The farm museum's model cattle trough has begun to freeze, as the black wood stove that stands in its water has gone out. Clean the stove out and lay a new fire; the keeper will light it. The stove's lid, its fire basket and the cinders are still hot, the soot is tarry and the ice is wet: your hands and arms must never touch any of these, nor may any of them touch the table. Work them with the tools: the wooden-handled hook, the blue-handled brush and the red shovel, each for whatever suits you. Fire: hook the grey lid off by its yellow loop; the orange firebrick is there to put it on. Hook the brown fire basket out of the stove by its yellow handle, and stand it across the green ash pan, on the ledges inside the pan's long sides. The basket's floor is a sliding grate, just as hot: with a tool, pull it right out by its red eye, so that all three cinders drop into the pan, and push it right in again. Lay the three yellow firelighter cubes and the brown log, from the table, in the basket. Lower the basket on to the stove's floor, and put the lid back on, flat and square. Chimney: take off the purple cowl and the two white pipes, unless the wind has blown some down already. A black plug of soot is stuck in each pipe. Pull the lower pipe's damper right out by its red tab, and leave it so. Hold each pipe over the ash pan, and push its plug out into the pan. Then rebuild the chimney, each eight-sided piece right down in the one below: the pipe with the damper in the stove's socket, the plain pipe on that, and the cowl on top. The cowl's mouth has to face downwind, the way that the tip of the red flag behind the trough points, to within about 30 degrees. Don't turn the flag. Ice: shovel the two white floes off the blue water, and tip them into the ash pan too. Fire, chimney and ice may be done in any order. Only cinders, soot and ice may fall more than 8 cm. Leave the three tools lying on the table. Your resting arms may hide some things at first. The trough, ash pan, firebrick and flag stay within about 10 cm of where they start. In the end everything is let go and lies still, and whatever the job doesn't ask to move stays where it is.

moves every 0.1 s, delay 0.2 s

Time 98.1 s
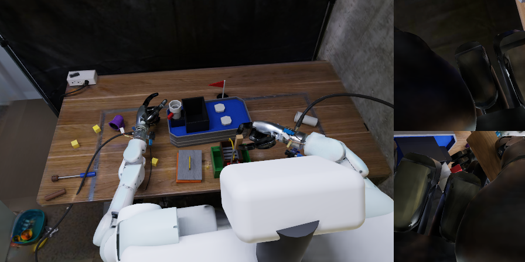C554 R535692379410540482518496402015e642687285 L462721452580479556458547578094e441703306

R502498504
R501499503
R501499503
R501499503e503497503
R501499503
R502500503
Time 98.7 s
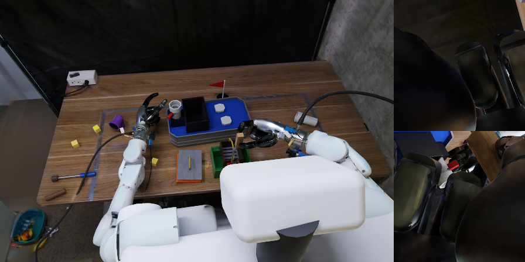C554 R535691379410540482518496402015e642687285 L462721452580479556458547578094e441703306

R502499503
R502499503
R502500503
R501500503
R501500503
R501500503
R501499503
R501499503
R501499503
R501499503
R501499503
R501500503
R501500502
hold
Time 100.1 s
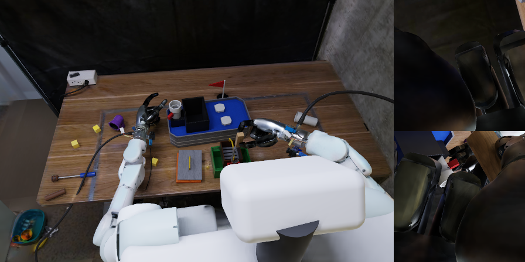C554 R535691379410540483517496402015e643687285 L462721452580479556458547578094e441703306

hold
hold
R513493504 L493495492499499506460
R525487507500499500490 L486489485498497513460
R533485512 L484486478498497517468
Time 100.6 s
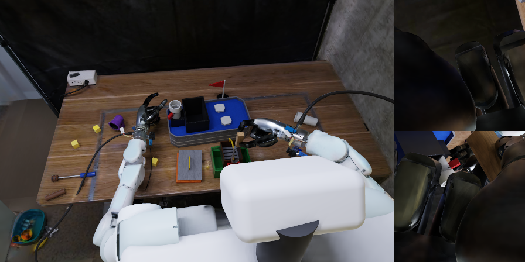C554 R538689379410540482518496402015e643686285 L461720451581485557454546576060e437701302

R534485513 L489488475497497517483
R533485516 L494493473497497517495
R533486518 L498495472497498517500
R532488521 L504499471497498517500
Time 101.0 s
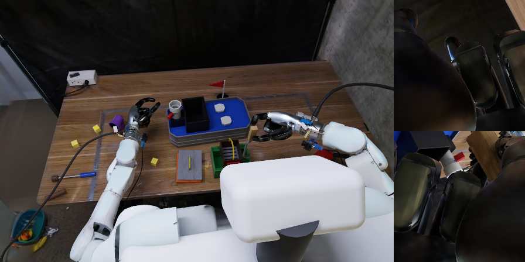C554 R550684384410540481519496402015e643686286 L455716442578508562440535572034e427696291

R531489522 L508502471497497517500
R528490521 L515506475497497515500
R523492519 L517507481497498513500
R518494515 L516507486498499510500
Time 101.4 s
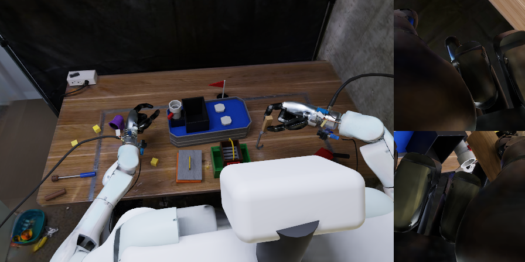C554 R560681390410540482518496402015e644685289 L457717433571526565430524567034e422691284

R511496509 L510504492499500505500
R509496507 L509504494499500504500
R509497506 L508504496499499506500
R509497507 L510504496499499505500
